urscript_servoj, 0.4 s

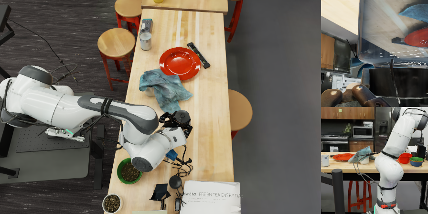R joints -82 23 59 -101 45 117 -100, 653 -174 194, 52 68 -51, -79 61 1, 68. Camera 527 -544 1040, 3 45 -89, 100 -8 0
servoj([-1.4384, 0.4005, 1.0262, -1.7549, 0.7802, 2.0431, -1.7501])
rq_move(57)

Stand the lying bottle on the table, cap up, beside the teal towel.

servoj([-1.4735, 0.4197, 1.0515, -1.8140, 0.8516, 2.0864, -1.8368])
rq_move(172)
